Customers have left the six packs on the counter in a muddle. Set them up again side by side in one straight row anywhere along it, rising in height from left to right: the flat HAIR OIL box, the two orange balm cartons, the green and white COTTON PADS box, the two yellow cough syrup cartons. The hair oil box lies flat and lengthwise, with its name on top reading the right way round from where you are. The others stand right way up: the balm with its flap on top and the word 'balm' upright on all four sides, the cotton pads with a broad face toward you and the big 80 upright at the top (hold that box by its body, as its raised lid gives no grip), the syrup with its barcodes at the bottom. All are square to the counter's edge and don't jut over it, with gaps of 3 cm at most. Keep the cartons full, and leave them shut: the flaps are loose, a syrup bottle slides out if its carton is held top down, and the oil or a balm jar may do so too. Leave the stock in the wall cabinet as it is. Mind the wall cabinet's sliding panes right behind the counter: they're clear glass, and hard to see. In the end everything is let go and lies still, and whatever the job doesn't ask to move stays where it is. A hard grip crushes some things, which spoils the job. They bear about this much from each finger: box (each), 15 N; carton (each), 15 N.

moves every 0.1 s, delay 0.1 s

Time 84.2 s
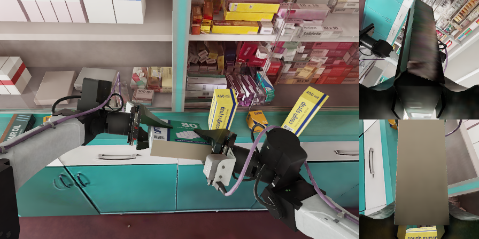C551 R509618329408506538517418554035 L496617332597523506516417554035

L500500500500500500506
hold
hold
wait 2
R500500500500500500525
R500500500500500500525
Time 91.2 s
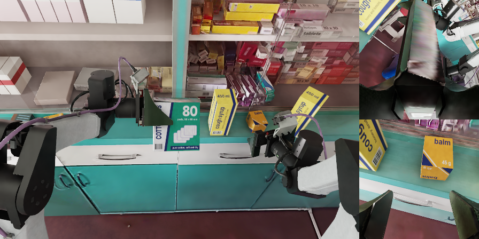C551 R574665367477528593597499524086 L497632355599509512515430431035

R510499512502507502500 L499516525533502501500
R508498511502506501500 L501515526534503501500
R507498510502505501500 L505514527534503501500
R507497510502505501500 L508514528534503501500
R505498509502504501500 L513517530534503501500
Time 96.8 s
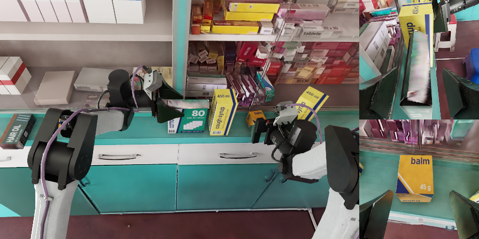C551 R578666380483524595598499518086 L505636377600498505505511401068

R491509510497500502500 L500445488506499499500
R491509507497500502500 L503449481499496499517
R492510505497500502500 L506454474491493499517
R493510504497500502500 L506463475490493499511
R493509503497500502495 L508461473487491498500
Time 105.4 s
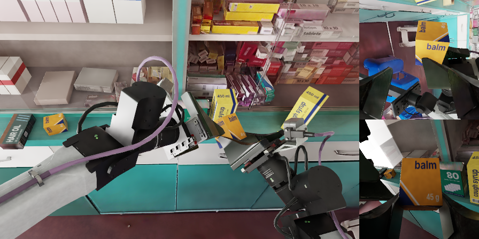C551 R530613330445481581573537558049 L518610326572543555556418490085

R495518498490500502500
R494518498490500502500
R496519500490500502500
R498519501490501501500
R500520502491501500500
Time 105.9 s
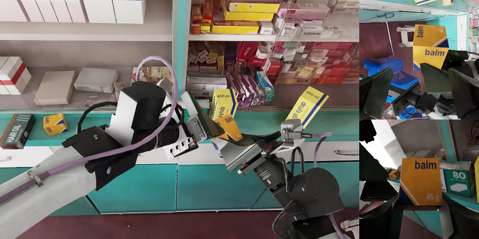C551 R528612328444481581571539558049 L518610326572542555556418490085

R500520502491501500500
R501520502491501500500
R501520502491501500500
R500518502492501499500
R500514502494500499500
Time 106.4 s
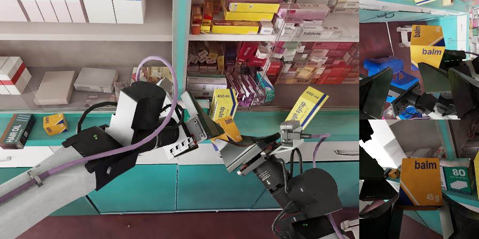C551 R529615328445484582571542556049 L518610326572542555556418490085

R499510501496500499500
R499506501
R500504501
hold
hold
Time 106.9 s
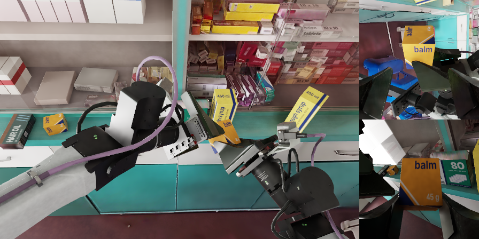C551 R528617329445487583572544554049 L518610326572542555556418490085

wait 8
L503503504
L506506507499501500500
L509508510
L512511513
L512508513
L510501511
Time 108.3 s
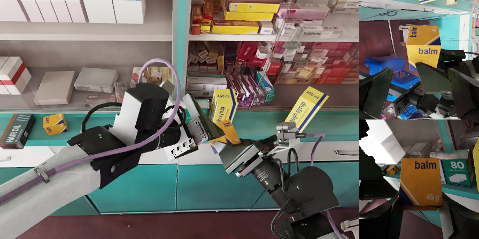C551 R528617329445487583572544554049 L519615327570546554559419493085

L509494509502501497500
L508492508503501497500
L508492508503501497500
L508492508503501497500
L513495511502501497500
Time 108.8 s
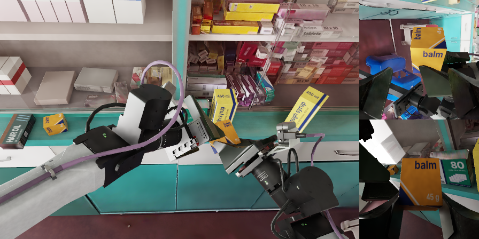C551 R528617329445487583572544554049 L520614328571545554558419492085

L515499513
L512500509
L511503508
L510501507
L512501507
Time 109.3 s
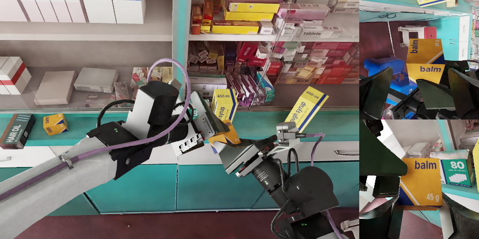C551 R528617329445487583572544554049 L524616333571544554557418492085

L509501504
L509501503
L508500504
L509501506
L507501505
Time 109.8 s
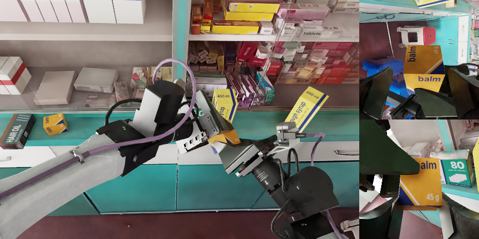C551 R528617329445487583572544554049 L526617334572544554556418492085

L507501504
L506500503
L505500502501500500495
L504500502501500500495
L503500501501499501493
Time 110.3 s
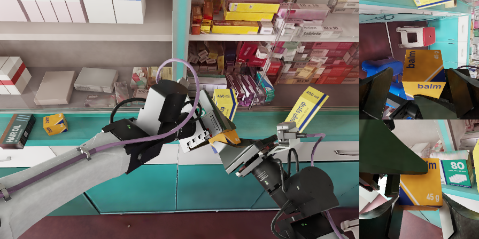C551 R528617329445487583572544554049 L527617335572544554556418491081

L503500501501499501493
L502501501500499501493
L502501502500499500493
L500501502500499501493
L500501501500499501493
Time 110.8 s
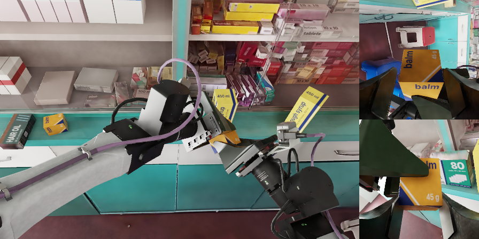C551 R528617329445487583572544554049 L528617335572543554556418491069

L500500501500500500493
L500501500500500500493
L500502499500500500493
L500502499500500500493
L500502499500500500493
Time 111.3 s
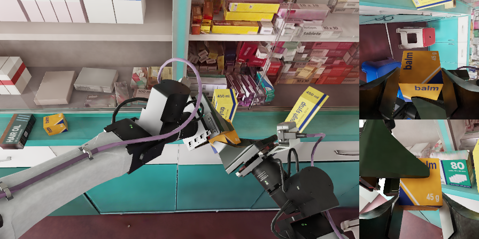C551 R528617329445487583572544554049 L528617335572543554556418491057

L500502499500500500493
L500501499500500500493
L499502499500500500493
L499502499499500500493
L499503499499500501493
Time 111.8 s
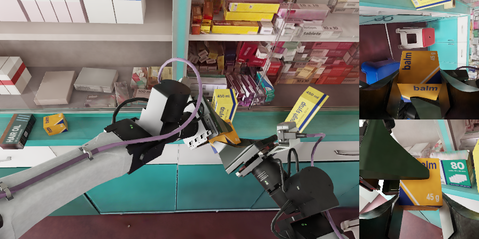C551 R528617329445487583572544554049 L528617335572543555556418491048

L499503499499500501495
L499502499499500501495
L499502499499500501506
L499502499
L499502499
L499502499
L499502499
L499502500
L499502499
L499502499
L499502500
L499502500
L499502499
L499502500
hold
R500500500500500500523
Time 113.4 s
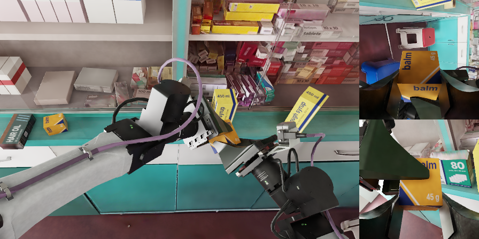C551 R528617329445487583571544554052 L528617335572544554556418491048

R500499500500500500523
R500500500500500500515
L502493503503500497500
L503490503504500497500
L503490503504500497500
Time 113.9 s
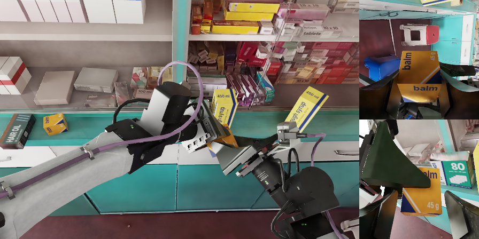C551 R528617329445486583571544554071 L528620334570547553559419494048

R504503494 L503490503504500497500
R508504489 L502491503504500497500
R511505483 L502492502503500498500
R512514481496500499500 L501495501
R510524483493499497500 L500497500
R505527488491498497500
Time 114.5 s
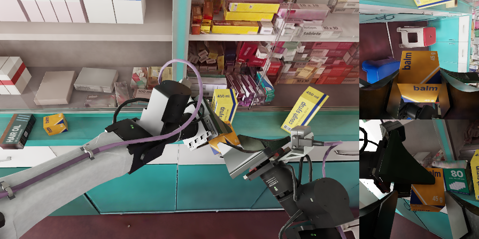C551 R532611323447479582572541557071 L528618335572544554557418492048

R503528490490498497500
R503528491490498497500
R504528490491498498500
R504526490491498498500
R504527490491498498500
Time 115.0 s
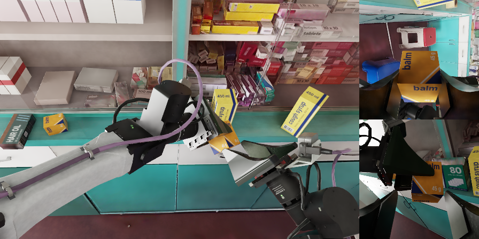C551 R534612321447480582572541556071 L528618335572544554557418492048

R503526491491498498500
R502526493491498498500
R500526496491498498500
R499525498491498498500
R499525498491499498500
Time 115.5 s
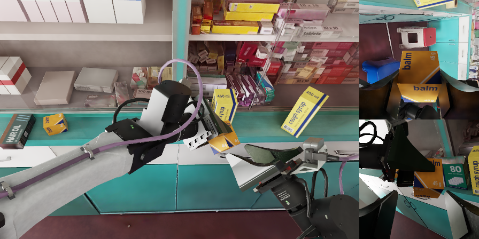C551 R535612318446479582571540558071 L528618335572544554557418492048

R499524499491499498500
R499524499491499498500
R499519499493499499500
R500513499496500499500
R500506499
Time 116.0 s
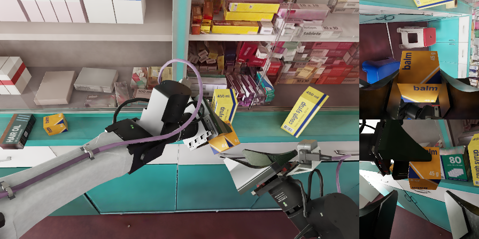C551 R535618318445486583571544555071 L528618335572544554557418492048

hold
R500498500
R500498500
R501497500
R501498501
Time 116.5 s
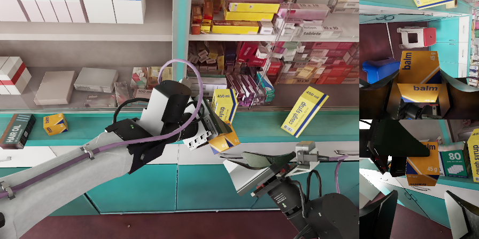C551 R535618318445486583571544555071 L528618335572544554557418492048

hold
hold
hold
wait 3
R513506501501504498515 L491503503504498502500
R527514501501509496515 L482506506507496505500
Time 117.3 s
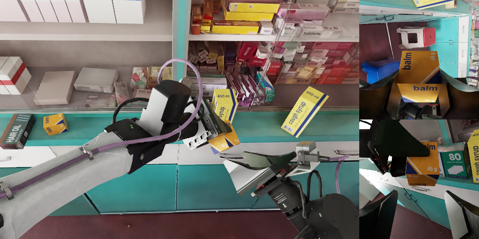C551 R536619318446486583572544554077 L528617335572544555557418491048

R525513500501509496509 L483507504507496505500
R524516501500509494500 L478512509509494507500
R524520506497510492500 L474516514511492509500
R526528509494511491500 L472517515512491509500
R529529515493513491500 L469517517513490510500
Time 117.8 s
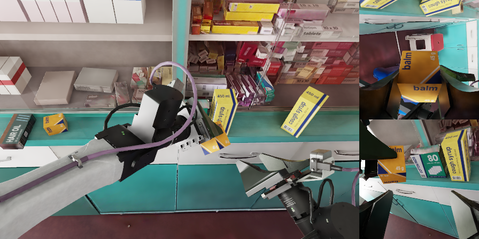C551 R548624320461489591583539540086 L520620336564544563565425486048

R529528519492514491500 L468516519515490511500
R525525519492514492500 L471514518514491510500
R528516524496517492500 L469515519515490511500
R533506528501520491500 L467517520516490512500
R531499527503518492500 L471514518514491510500
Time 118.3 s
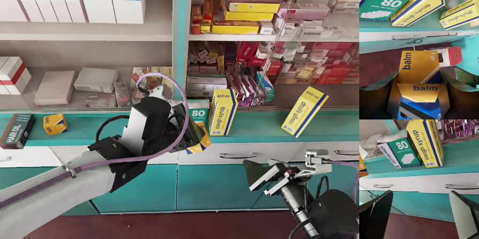C551 R557637327475507597591537521086 L510627340552541575576437482048

R532493530505519491500 L469514519514490511500
R534484534508521490500 L467514520516489512500
R531478533510519491500 L470512517514490510500
R533477536510520491500 L468516518514489511500
R533479537510521490500 L467516520515489512500
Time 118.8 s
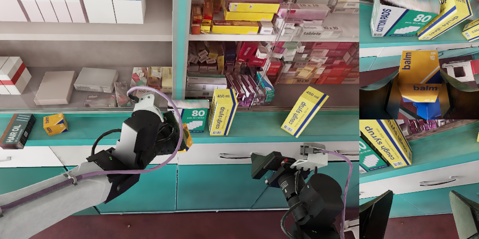C551 R568646335497517599596529497086 L500633345539536585585451482048

R528475535510518491500 L470516518513490511500
R529478536510519491500 L468522520512490513500
R531480537510521490500 L467527521511489514500
R527483533509519491500 L471529518509490513500
R528486534508520491500 L470529520510489514500
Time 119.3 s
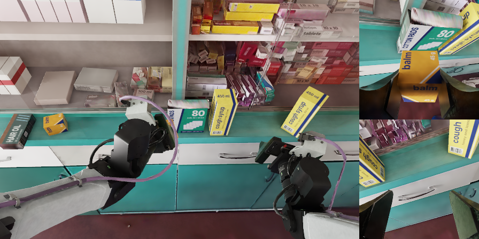C551 R578650347520517596596518477086 L490639352525527593593466485048

R531485535509521491500 L470525524512489514500
R527486533508519492500 L473521523511490512500
R528491531507520492500 L474522527511489513500
R529492532508521491500 L477520532512489513500
R525494529507519492500 L481518530511490512500
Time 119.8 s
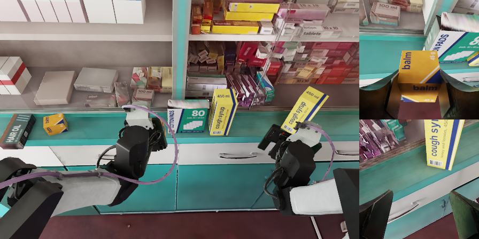C551 R589653359544512589589509455086 L482649362510519598599485492048

R526497528506520491500 L486513534512490510500
R527497528506521491500 L491505537514491509500
R524496526506518492500 L494504533513492507500
R522500522504517493500 L493510528511493506500
R521499518504516493500 L493514523509493506500
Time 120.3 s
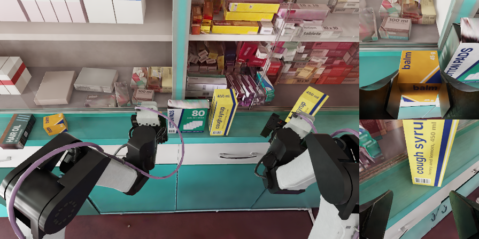C551 R597656368560506579579503439086 L482652373503507600600495498048

R519500517503515494500 L494515522507494505500
R514499510502511495500 L494518517505495504500
R509497503502508497500 L494518512504495503500
R506496501502505498500 L493519509503496503500
R504496502502504499500 L493521506502496502500
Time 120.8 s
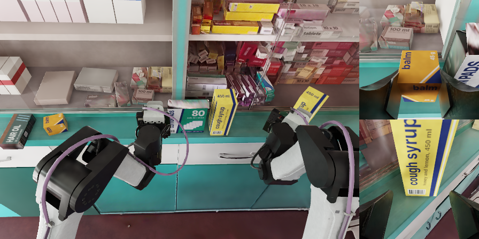C551 R601657371569502573573500431086 L482655380498500600600499502048

R503497503502503499500 L494519504501497502500
R502498503 L494519502
R501499503 L494520501
L493523500
L494523499
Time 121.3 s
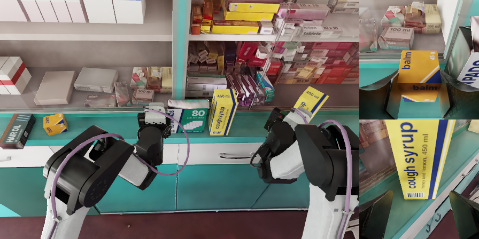C551 R602656372571500571571500429086 L482657381497499600600501503048

L494521499
L494517499
L494516499
L494517499
L494517499
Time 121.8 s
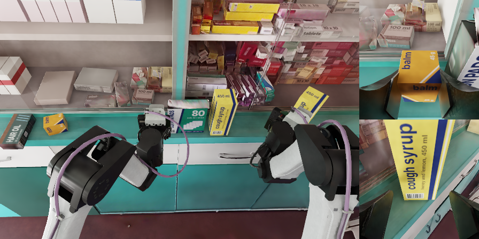C551 R602656372571500570570500429086 L482658381497498600600500503048

L494515499
L495508500
L497501500
hold
hold
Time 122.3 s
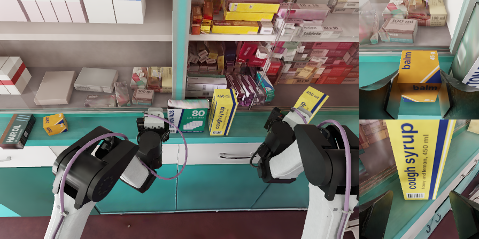C551 R602656372571500571571500429086 L481661381496499600600501504048

L501502499
L501503499
L501503499
L501502499
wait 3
L501503500
L501505500499500501500
L501507500
L501506501
L502503501
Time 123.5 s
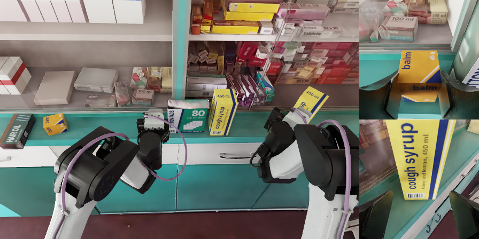C551 R602656372571500571571500429086 L480663381495499600600502505048

L502502501
L501501501499501500518
L500502501499500500518
L501502501499501500513
hold
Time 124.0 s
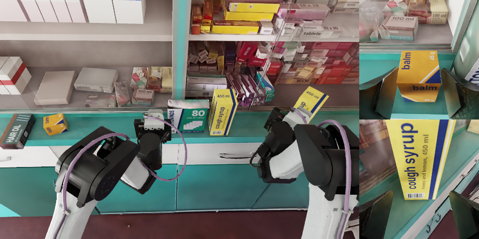C551 R602656372571500571571500429086 L480663381495499600600501505065

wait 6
L500502500
L500502500
L500503500
L500502500
hold
hold
R503500503 L502490497501500500500
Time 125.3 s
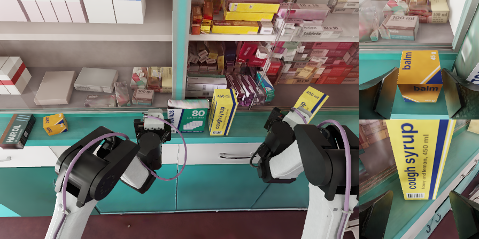C551 R602656372571500571571500429086 L480664381495500600600502505065

R506501507499499500500 L502479494502500499500
R509501510 L503466488503500499500
R511503510 L503452481504500498500
R510505507 L502454484505499498500
R509507502497499500500 L498457484504499498500
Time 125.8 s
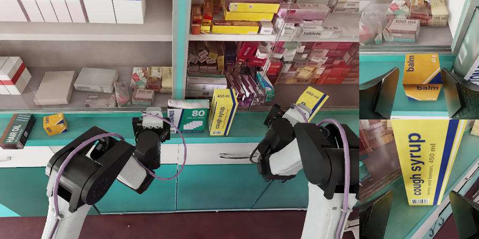C551 R603654376570499571571502430086 L480655378496498600600501504065

R506507500497499500500 L491467483501498498500
R505506500497499500500 L475472481499496499522
R505505499 L467468482500495498522
R505505499 L463471486500495498513
R505504499 L458478487499495498500
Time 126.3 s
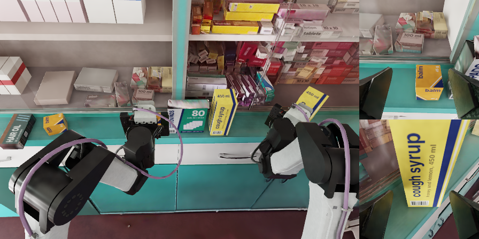C551 R604655376570500572572501430086 L472645374493498600600499507086

R503503499 L460484487498496498500
R501502499 L459488486497497498500
L471490488498498498500
R503500503 L471494489498498498500
R506500507 L469500489497499499500
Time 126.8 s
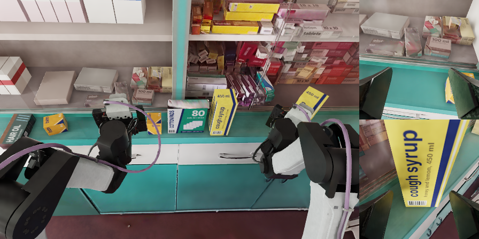C551 R605656376569501572572500431086 L455642372486502599599498515086

R510500510 L461503488496498499500
R508499510 L468499489498498499500
R507500510 L472499490499498499500
R507500511 L472502490499499499500
R508500512 L465506489497498499500
